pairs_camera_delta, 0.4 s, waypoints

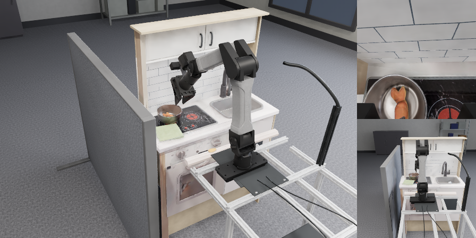R 7 -74 1461, -39 40 83, 86 -17 49, 35. Camera 801, 1 -85 -53

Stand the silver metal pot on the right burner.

position x=+14 y=+3 z=-5 rotation rx=-0.6 ry=-0.2 rz=+1.7 grip=-1
